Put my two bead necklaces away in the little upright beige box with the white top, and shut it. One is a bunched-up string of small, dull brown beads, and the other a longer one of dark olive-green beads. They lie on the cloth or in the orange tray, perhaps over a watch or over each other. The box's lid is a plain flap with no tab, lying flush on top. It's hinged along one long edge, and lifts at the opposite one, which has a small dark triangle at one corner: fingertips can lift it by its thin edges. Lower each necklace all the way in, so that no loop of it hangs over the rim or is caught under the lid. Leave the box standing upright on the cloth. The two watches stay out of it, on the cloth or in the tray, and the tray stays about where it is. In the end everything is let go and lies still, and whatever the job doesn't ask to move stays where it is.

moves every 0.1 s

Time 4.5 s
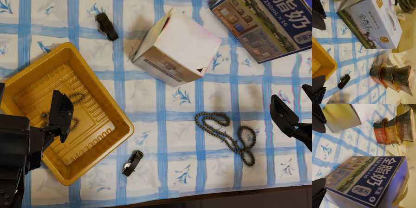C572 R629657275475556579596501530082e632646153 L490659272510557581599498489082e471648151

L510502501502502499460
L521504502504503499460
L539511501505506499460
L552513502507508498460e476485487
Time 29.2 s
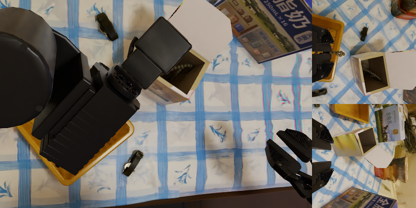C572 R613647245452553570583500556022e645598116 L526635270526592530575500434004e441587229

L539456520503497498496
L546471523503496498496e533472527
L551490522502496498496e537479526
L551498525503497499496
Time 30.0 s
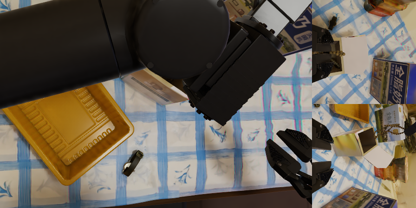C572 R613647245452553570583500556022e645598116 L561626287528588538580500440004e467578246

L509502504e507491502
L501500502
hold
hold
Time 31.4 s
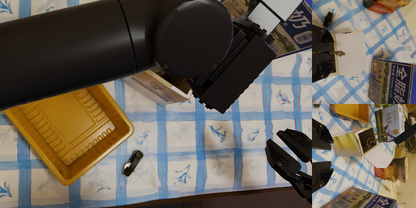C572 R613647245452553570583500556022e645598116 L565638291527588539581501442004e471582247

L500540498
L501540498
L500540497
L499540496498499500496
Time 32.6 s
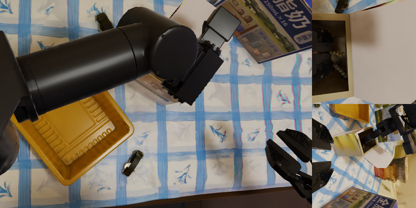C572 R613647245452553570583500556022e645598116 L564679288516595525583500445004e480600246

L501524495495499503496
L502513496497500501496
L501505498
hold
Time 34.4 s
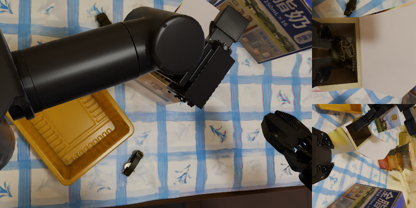C572 R607643258462561569591510540000e667601143 L562668283515597521583500444017e477596247

R483484569471527494500e568412688 L484452500502504498500
R481487575466531493500e533396697 L466457514506511493500
R480491579463534492500e494396692 L453462524510517489500
R477495580464534491500e461410672 L437472530512519488500
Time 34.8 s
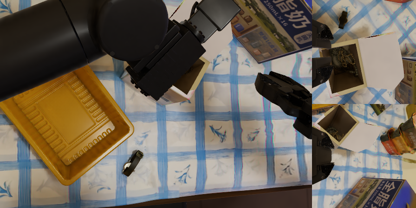C572 R600639279480581555598517510000e677578192 L548652288530592525570496429017e461590242

R476497579468532491500e437431643 L436478524512522487500
R474498575475528494500e428458610 L434487519511521488500
R475501568482522497500e431486579 L432489517512521488500e430498442
R482506557485519498500 L437491514510519490500e439492446
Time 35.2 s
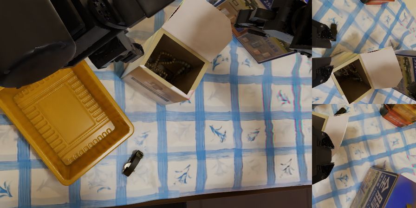C572 R589639304502596526596506472000e653562234 L531648294550583527553496415017e443593230

R482506552486517499500 L443493509509517493500e451491451
R487504539490512499500 L460497501506512498500e470494467
R491505525493509501500 L479502498503504501500e487498485
R496503511497505501500 L499501497
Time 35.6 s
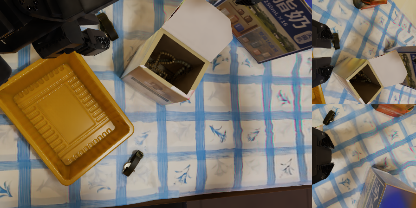C572 R584640317506599513591500458000e636569246 L519647295556579526542500409017e433591220

R497502504
hold
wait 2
R499514499
R499527497
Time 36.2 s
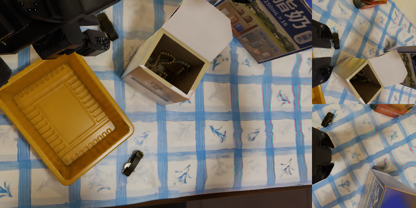C572 R583643318506599514590501457000e635571247 L519647295556579526542500409017e432591219

R496527489
R494520484e508517498
R488501478e510511496
R482488473
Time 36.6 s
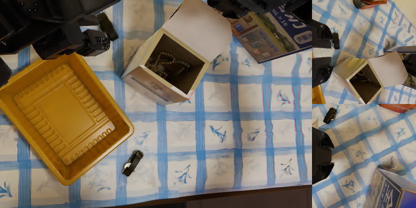C572 R581648312507599513590500456000e638575246 L519647295556579526542500409017e432591219

R477481469501500500500
R477482465
R475491460504499498500
R474498459506498497500
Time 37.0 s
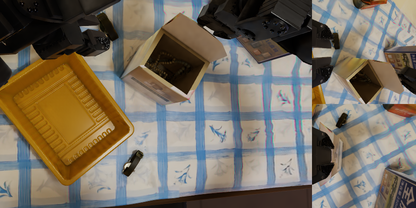C572 R572642298508598517589500455000e640574244 L519647295556579526542500409017e432591219

R474512457506498497500e498506502
R477520459505498497500e492508505
R480533462502498498500
R483538468
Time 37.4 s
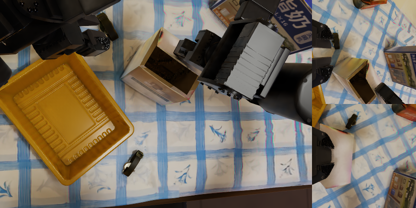C572 R563650285511596525590501456000e638576246 L519647295556579526542500409017e432591219

R490538477
R494533484
R498523493e493500503
R499516495e493495503
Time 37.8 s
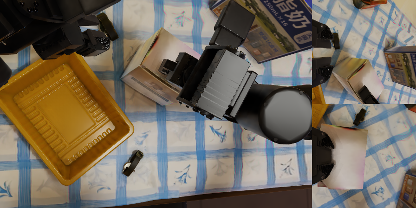C572 R560662279510597523590501456000e635580247 L519647295556579526542500409017e432591219

R502510500
R502511499
R501507499
R501504499
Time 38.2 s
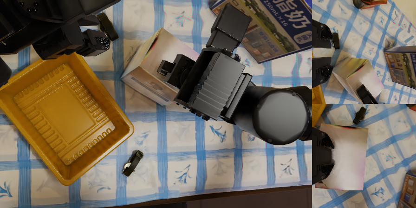C572 R561664279511597524590501456000e634580247 L519647295556579526542500409017e432591219

R501502499
R500502499
R500502499
R501502499
R501502499
R501502499
R501502499
R501502499
R501502499
R501502499
R501502499
R502489497500500499540
R504476494500499499540
R514468480505497498540
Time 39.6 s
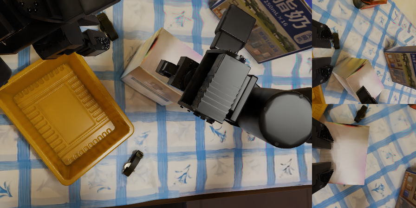C572 R563659277512596525590499457031e636577247 L519647295556579526542500409017e432591219

R522469467509494498525
R527475453508492497513
R529476452508492496506e519468485
R522481463507494497500e509466489
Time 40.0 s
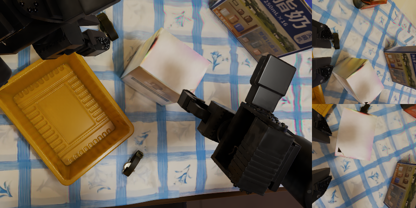C572 R573650261513592537594500465049e644569242 L519647295556579526542500409017e432591219

R516485476505496497500
R508492489502498499500
R502496497
R500498501e499495500
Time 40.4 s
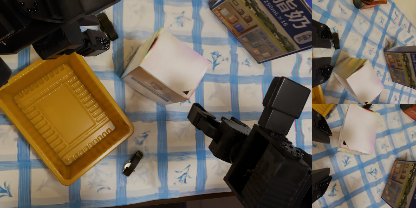C572 R576648257514591539595500467049e646564240 L519647295556579526542500409017e432591219

R500498501
R500497500
R500498500
hold
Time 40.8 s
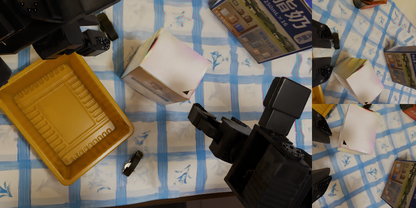C572 R576647257514591539595500468049e646563240 L519647295556579526542500409017e432591219

hold
hold
hold
hold
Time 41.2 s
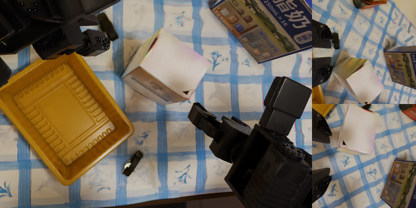C572 R576647257513591540595500468049e646563240 L519647295556579526542500409017e432591219

hold
hold
hold
hold
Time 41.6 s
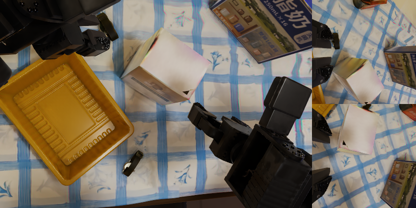C572 R576647257513591540595500468049e646563240 L519647295556579526542500409017e432591219

hold
hold
hold
hold
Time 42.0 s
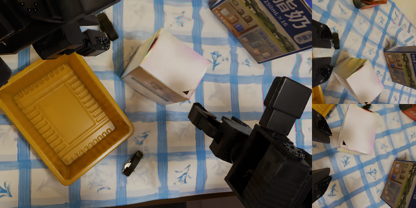C572 R576647257513591540595500468049e646563240 L519647295556579526542500409017e432591219

done
